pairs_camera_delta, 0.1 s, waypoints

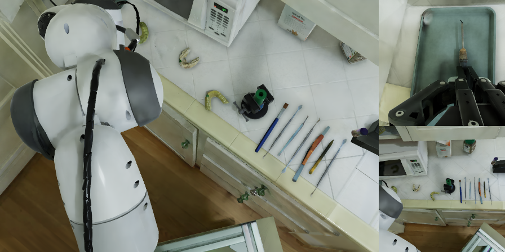R -263 -324 1196, 9 -34 94, 88 46 8, 9. Camera 1107, 0 -24 -97

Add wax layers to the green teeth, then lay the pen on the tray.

position x=+4 y=-4 z=-2 rotation rx=+0.0 ry=+1.4 rz=-0.2 grip=-9
